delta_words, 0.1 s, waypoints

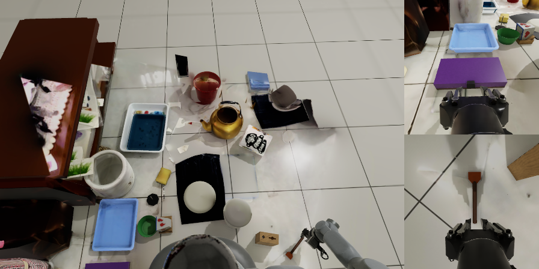R 570 1496 149, 0 100 0, -71 0 71, 24. L -510 1471 -124, -4 70 72, 100 1 4, 45. Camera 1542, 0 88 48, 100 0 0

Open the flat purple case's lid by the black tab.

R left 1 tipleft 1 close 1 L down 10 away 11 cw 1 open 1
